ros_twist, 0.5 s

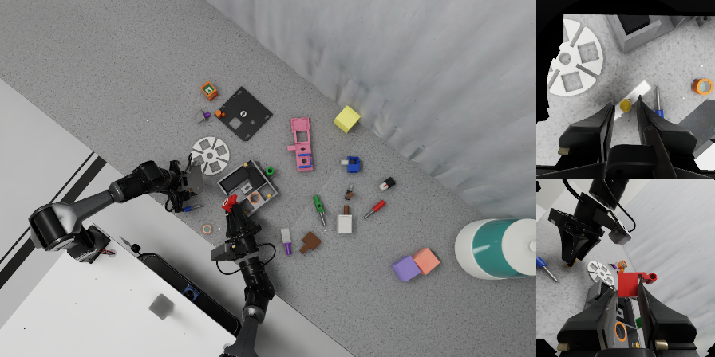R 333 -15 125, 52 86 -4, 56 -30 77, 26. L 309 136 39, 22 -22 -95, -71 -70 0, 30. Camera 274 -165 1503, 13 9 -99, 61 -79 1

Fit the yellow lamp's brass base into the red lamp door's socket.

right_twist: {linear: {x: 0.000, y: 0.000, z: 0.000}, angular: {x: 0.00, y: 0.00, z: 0.00}}
right_gripper: {position: 0.000}
left_twist: {linear: {x: 0.001, y: -0.002, z: -0.012}, angular: {x: 0.00, y: 0.00, z: 0.00}}
left_gripper: {position: 0.030}
